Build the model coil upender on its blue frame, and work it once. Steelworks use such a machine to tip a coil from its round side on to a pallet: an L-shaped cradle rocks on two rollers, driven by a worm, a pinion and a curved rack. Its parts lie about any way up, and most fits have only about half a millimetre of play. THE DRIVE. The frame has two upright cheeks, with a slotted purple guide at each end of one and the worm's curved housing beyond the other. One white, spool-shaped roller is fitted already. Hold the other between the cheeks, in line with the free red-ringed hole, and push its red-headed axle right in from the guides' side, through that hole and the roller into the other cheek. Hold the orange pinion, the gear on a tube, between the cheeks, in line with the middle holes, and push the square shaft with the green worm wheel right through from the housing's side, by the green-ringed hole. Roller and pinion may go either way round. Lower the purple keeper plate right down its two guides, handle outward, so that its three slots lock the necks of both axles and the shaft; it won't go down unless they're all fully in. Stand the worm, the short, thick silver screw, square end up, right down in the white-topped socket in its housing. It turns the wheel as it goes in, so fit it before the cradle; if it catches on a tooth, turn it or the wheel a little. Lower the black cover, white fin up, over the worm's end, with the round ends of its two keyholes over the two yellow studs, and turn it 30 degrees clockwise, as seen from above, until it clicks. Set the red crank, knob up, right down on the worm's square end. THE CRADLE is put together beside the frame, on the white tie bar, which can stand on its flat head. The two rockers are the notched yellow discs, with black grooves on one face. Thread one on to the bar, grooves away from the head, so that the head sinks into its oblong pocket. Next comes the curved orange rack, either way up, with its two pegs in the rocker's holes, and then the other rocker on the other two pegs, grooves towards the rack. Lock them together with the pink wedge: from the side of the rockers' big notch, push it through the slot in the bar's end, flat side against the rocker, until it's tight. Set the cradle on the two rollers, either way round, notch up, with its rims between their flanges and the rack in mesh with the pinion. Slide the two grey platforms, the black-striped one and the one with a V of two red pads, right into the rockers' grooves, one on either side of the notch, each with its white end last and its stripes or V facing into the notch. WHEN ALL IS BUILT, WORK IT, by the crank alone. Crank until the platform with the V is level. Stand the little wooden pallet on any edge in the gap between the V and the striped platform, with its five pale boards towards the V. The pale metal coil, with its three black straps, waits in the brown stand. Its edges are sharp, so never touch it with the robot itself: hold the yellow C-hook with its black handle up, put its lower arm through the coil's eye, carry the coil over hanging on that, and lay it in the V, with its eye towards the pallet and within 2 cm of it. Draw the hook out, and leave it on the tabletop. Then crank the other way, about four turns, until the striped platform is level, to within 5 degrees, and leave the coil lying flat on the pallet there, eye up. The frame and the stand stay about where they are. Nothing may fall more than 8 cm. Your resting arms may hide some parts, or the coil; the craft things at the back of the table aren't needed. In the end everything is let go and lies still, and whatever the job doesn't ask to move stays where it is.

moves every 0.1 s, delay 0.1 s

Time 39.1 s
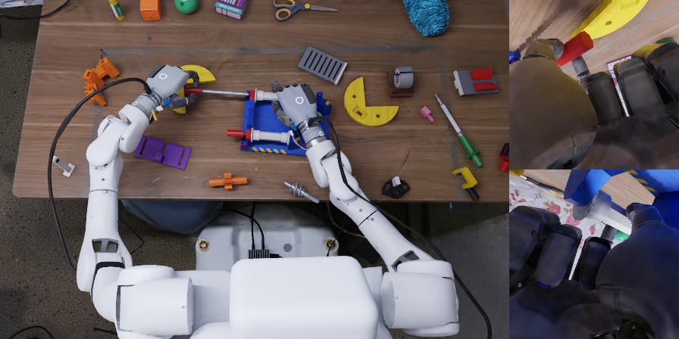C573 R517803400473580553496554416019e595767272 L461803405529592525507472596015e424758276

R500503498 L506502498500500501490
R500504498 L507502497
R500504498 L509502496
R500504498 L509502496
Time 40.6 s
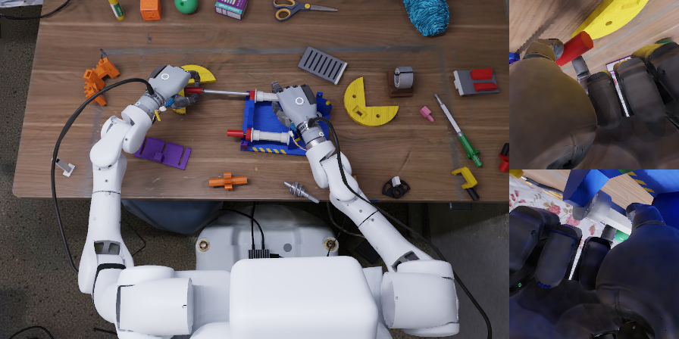C573 R517804400473581553496554416019e595767272 L462804405527593526506472596015e424759275

L508501497
L508501497
L508501497
L508501497
L505501497
L502501497
L500501498
L497500499
L493500500
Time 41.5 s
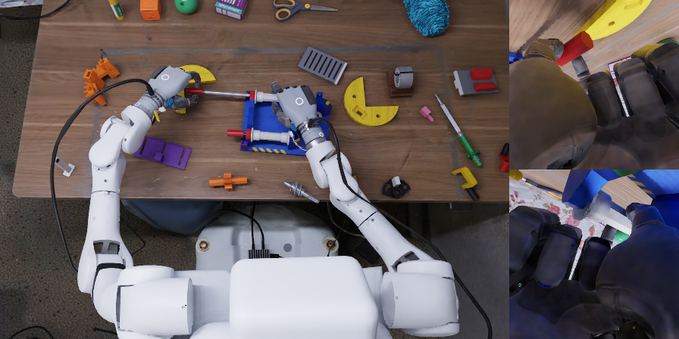C573 R517804400473581553496554416019e595767272 L462804404528593525507472596015e424758276

L489500502
L492499503
L494498503
L495498502
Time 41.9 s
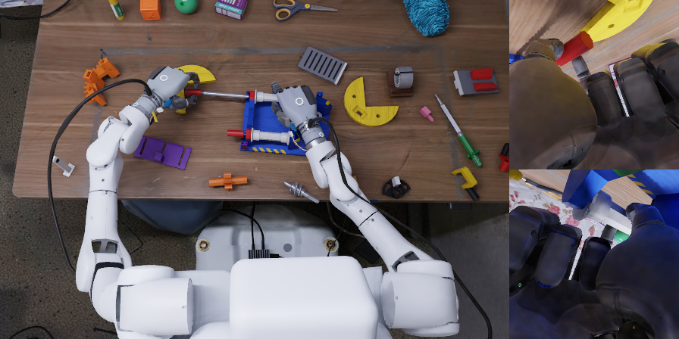C573 R517804400473581553496554416019e595767272 L461804404528593525508472596015e423758276

L495499502
L495499502
L497499501
L497499501
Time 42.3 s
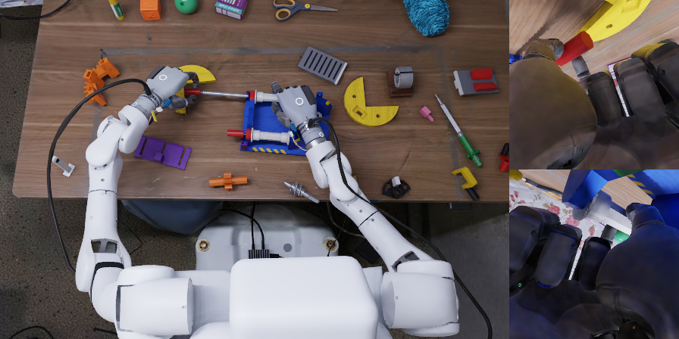C573 R517804400473581553496554416019e595767272 L461804404528593525508472596015e423758276

L497499501
L497499501
L497499501
L497500501
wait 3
R499500500500498501490
R499501501500496503490
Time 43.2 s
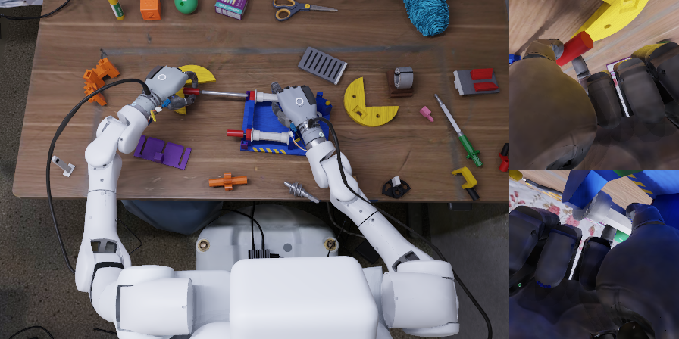C573 R517804399473581552496553416019e596767272 L460804404528593525507472596015e423758276

R499500501501497502490
R500499501
hold
hold
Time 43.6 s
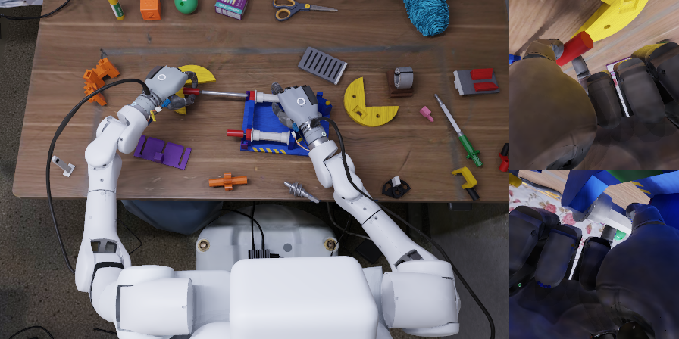C573 R517804399470580552498554416019e597766272 L460804404528593525507472596015e423758276

R499499501
R499499502500499499490
R499499502
hold
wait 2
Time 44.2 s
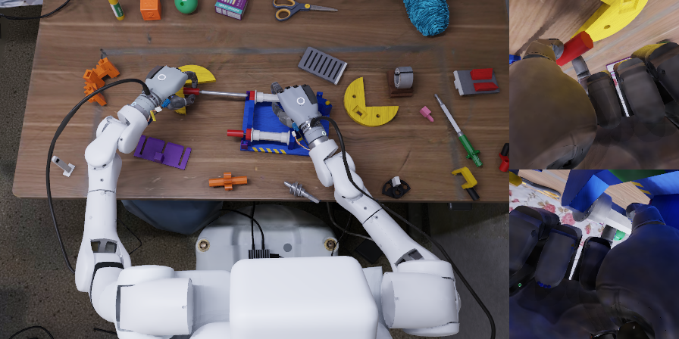C573 R517804400470580551499553416019e597766273 L460804404528593525507472596015e423758276

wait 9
L501499499501500501490
L502499498
L502499497
L501500498
hold
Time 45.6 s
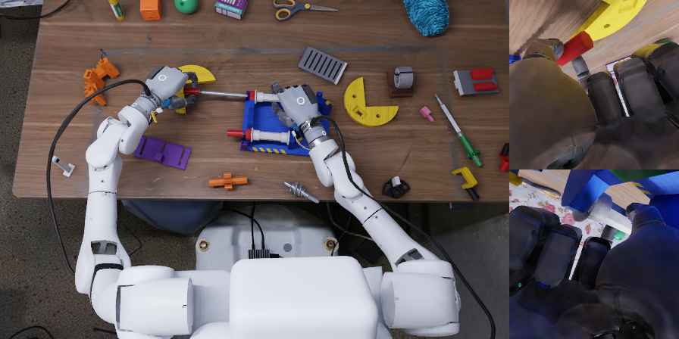C573 R517804400470580551499553415019e597766273 L460804404527593526507471595015e423758275

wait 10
R499498500 L502500500
R499498500 L504500500
R499498500 L506501499
R499498500 L507502498
R499498500 L507502498500500500490
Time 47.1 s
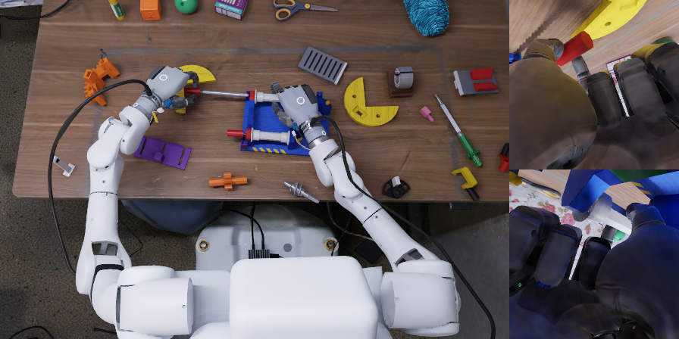C573 R517804400470581551499553415019e597766273 L461803404527593526507471595015e424758275

L507502499
L507502499
L508501498
L505501498
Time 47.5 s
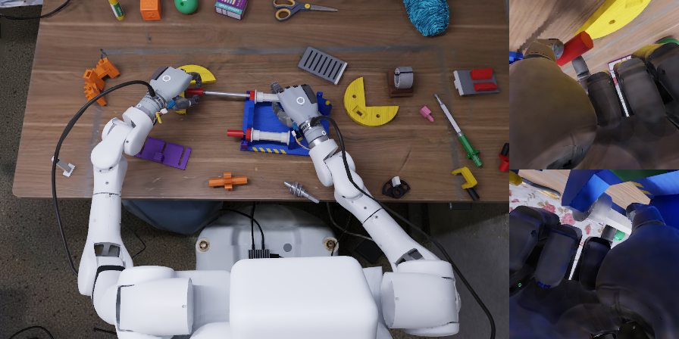C573 R517804400470581551499553415019e597766273 L463804404527593526507471595015e424759274

L504501499
L502501500
L502501500
L502501500
L502501500
L502501500
hold
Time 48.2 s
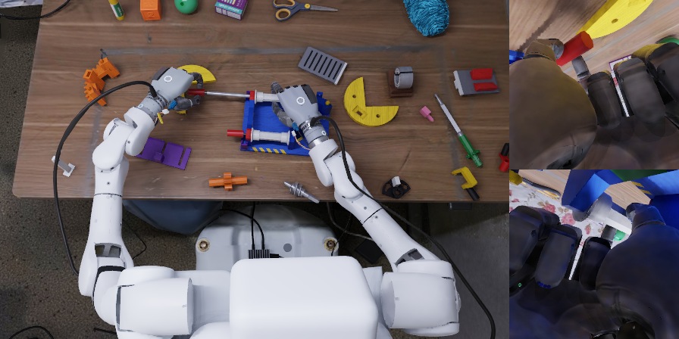C573 R517804400470581551499553415019e597766273 L464804403527593526507471595015e425759274

hold
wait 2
R500499500500499501490 L503501500
R500499500499498502490 L505501500
L507500500501500500490
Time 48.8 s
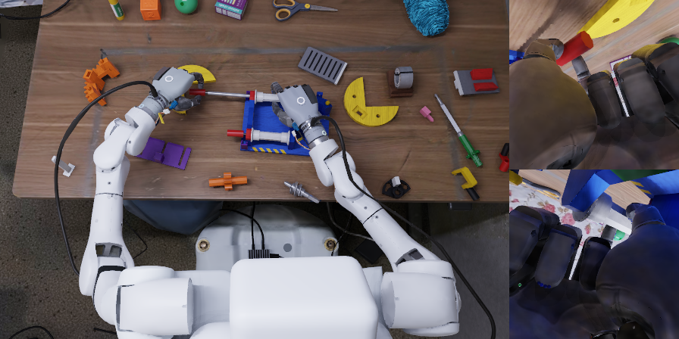C573 R517804400470580551499553415019e597766273 L464804404527593526507471595015e425759274

L507499500
L507500500
L506499500
L515499499
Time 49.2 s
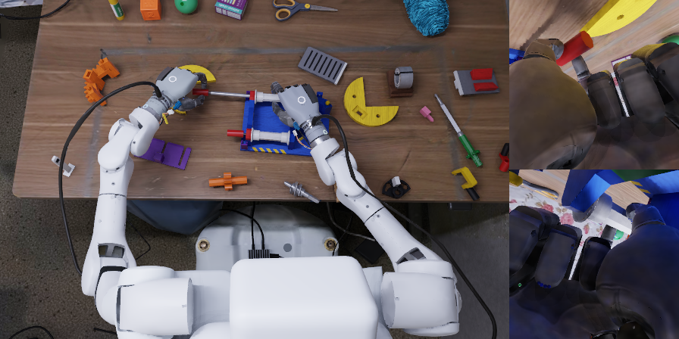C573 R517804400468581550499553415019e598766273 L466804404527593527507470595015e426760274

L525498497
L534498495
L533498494
L530499495
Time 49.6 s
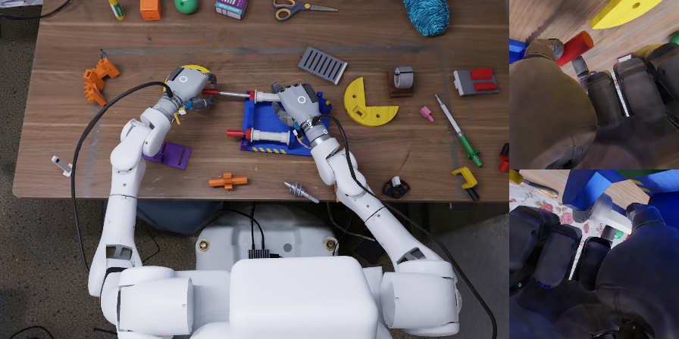C573 R517804400468580550499553415019e598766274 L474804404526593527506470595015e429762273

L531498494
L532496492500504497490
R498501498 L535496491500505497490
R497501498 L537496490500505497490
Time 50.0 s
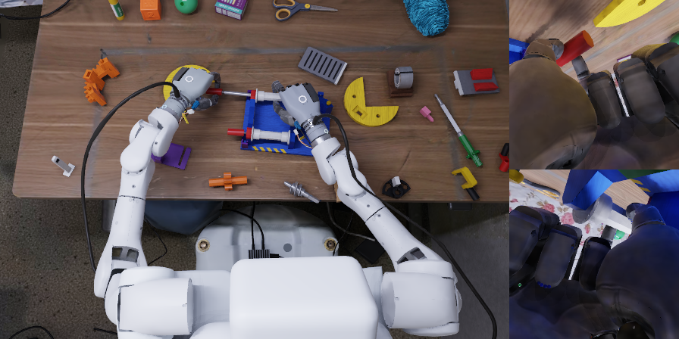C573 R518804400468580551499553415019e598765274 L476805405523593528503471596015e432763273

R497501498 L538496490501505497490
R496501497 L537496489501505496490
R496501497 L519499494
R496501497 L510500496
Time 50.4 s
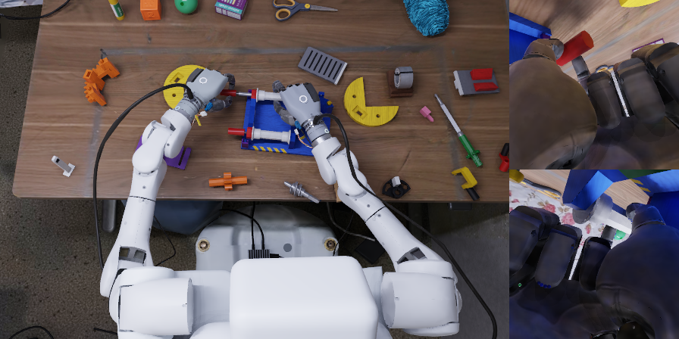C573 R518804400469580551499553415019e598765274 L486804403527592528506470595015e435764273

R496501497 L510500496
R496501497 L511500496
R496501497 L510500496
R496501497 L507500496
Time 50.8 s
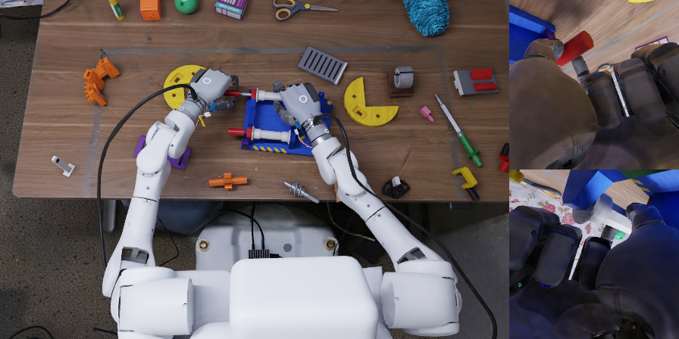C573 R518804400469580551499553415019e598765274 L489804403527592528506469595015e436765272

R496501497 L504500497
R496501497 L504500497
R496501497 L504500497
R496501497 L504500497
R496501497 L504500497
R496501497 L504500497
R496501497 L504500497
R496501497 L504500498
R496501497 L503500498
R496501497 L503500498
R496501497 L503500498
R496501498 L503500498
R496501498 L503500498
R496501498 L503500498
R496501498 L502500498
R496501498 L502500498
R496501498 L502500499
R496501498 L502500499
R496501498 L502500499
R496501498 L502500499
R496501498 L502500499
R496501498 L502500499
R497501498 L499500499
R496501498 L496500500
R497501498 L493500500
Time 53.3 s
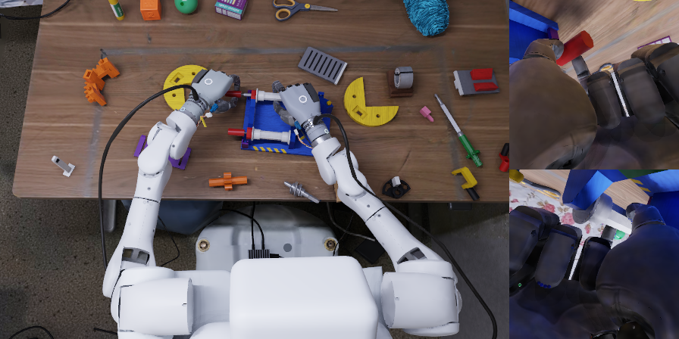C573 R518804400468580551499553415019e598765273 L490804402528592528506470595015e436765272

R497501498 L493500501
R498501499 L494500502
R498501499 L494500502
R498501499 L494500502
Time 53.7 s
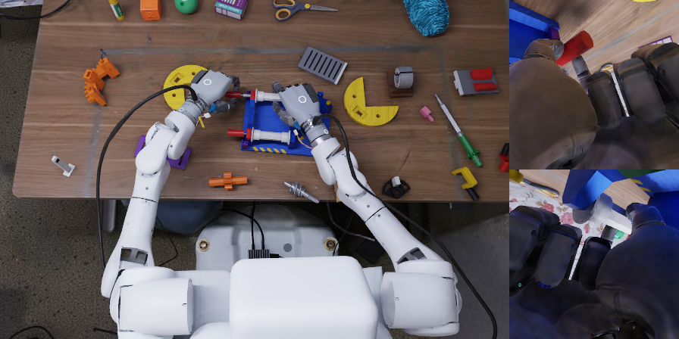C573 R517804400468580550499553415019e598766273 L489804402528592527507470595015e435765272

R498501499 L494500503
R498501499 L494500503
R498501499 L494500503
R499501499 L494500503
R499501499 L494500503
R498501499 L495500502
R498501499 L495500502
R499501499 L496500502
R499501499 L497500502
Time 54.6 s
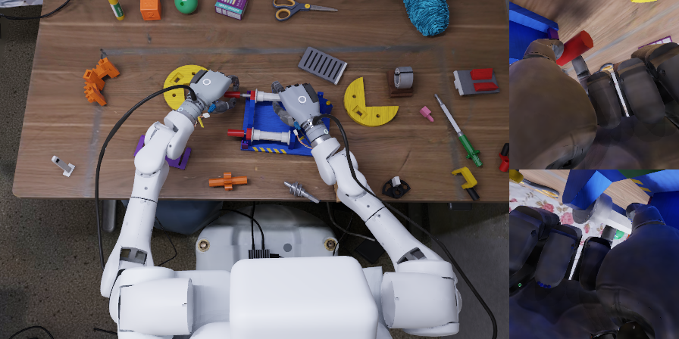C573 R517804400468580550499553415019e598766273 L489804402528592527507470595015e435765272

R498501499 L497500502
R498501499 L497500502
R499501499 L497500502
R499501499 L497500502
R498501499 L497500501
R498501499 L498500501
R499501499 L498500501
R499501499 L498500501
R498501499 L498499501
R498501499 L498499501
R499501499
R499501499
R498501499
R498501499
R499501499
R499501499
R498502499501498502490
R498503499502496504490
R498502499501497503490
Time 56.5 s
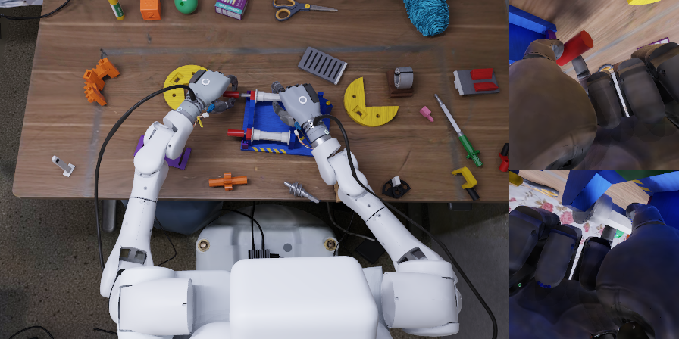C573 R517804400466579551499554416019e598765274 L488804402528592527507470595015e435764272

R498502499
R498502499
R498502499
R498502499
R498502499
R498502499
R498502499
R498502499
R498502499
R498502499
R498502499
R498502499
R498502498500499499490
R498502498
R498502498
R498502498
R498502498
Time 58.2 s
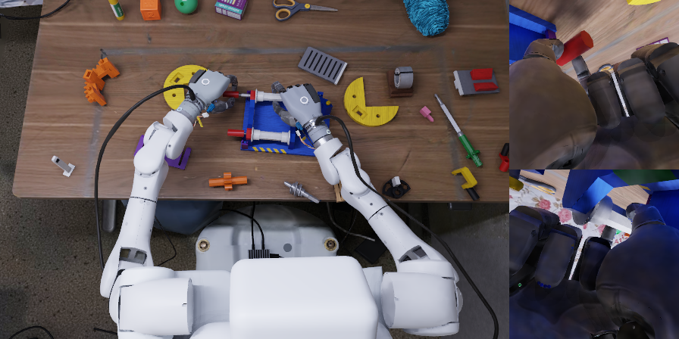C573 R517804400464578551500555416019e599765274 L488804402528592527507470595015e435764272

R498502498
R498502498
R498502498
R498502498
R498502498
R498502498
R498502498
R498502498
R498502498
R498502498
R498502498 L501500500500501501490
R498502498 L502501500500502502490
R498502498 L502501500
R498502498 L502501500
R498502498 L502501500
R498502498 L502501499
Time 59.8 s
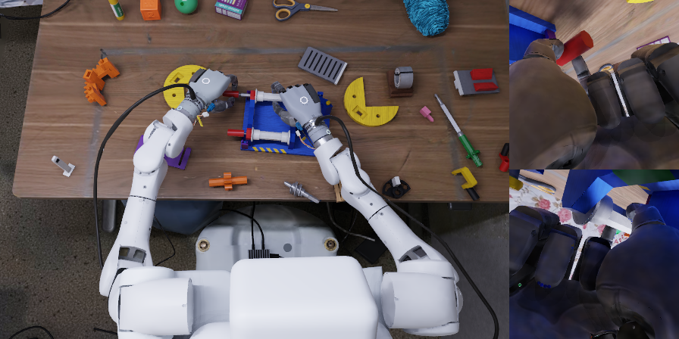C573 R517804400464578551501555416019e599765274 L488804402527592527508470595015e434764273

R498502499 L502501499
R498502499 L502501499
R498502498 L502501499
R498502498 L502501499
R498502498 L502501499
R498502498 L502501499
R498502498 L502501499
R498502498 L502501499
R498502498 L502501499
R498502498 L503502499
R498502498 L503502499
R498502498 L503502499
R498502499 L503502499
R498502498 L503502499
R498502498 L503502499
R498502498 L503502499
R498502498 L503502499
R498502498 L503502499
R498502498 L503502499
R498502498 L503502499
R498502498 L503502498
R498502498 L503502498
R498502498 L503502499
R498502498 L503502499
R498502498 L506503498
R498502498499499500490 L508503497
R498502498 L511503496
R498502498 L514502496
R498502498 L514502495
R498502498 L511502495
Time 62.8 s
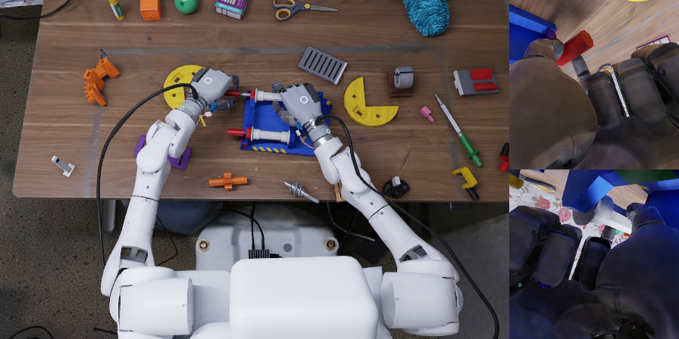C573 R517804400464578551501555416019e599765275 L489804403526593528508469595015e435764273

R498502497 L510502495
R498502497 L510502495
R498502498 L509502495
R498503498 L509502495
R498503498 L509502495
R498503498 L509502495
R498503497 L509502495
R498503497 L509502495
R498502498 L509502495
R498502498 L509502495
R498503498 L509502495
R498503498 L509502495
R498504497498500501490 L509501496500502500490
R498505496496501503490 L509501497501501501490
R498505497497500502490 L509501497496501501490
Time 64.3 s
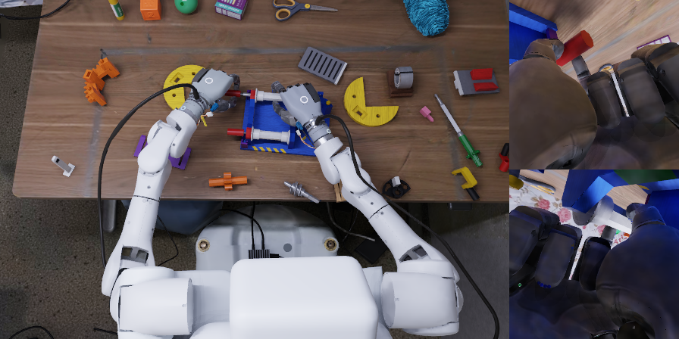C573 R517804400464578551501555416019e599765275 L489804403525593528508469595015e435765273

R499504497 L508501497492501500490
R499503497 L506501497491502501490
R498503496 L507501497490502501490
R499502497 L506501497498501500490
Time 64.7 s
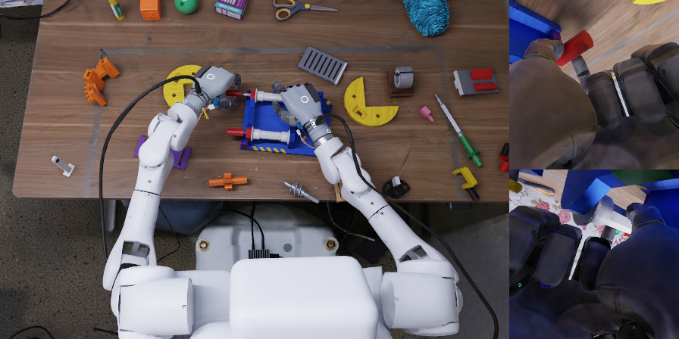C573 R517804400463578549500553415019e599765275 L490804403524595519508479597015e436764275

R499501498 L506501497506501499490
R499502498 L506502496509501498490
R499503499 L506502496509501498490
R499504499 L506501496509501498490
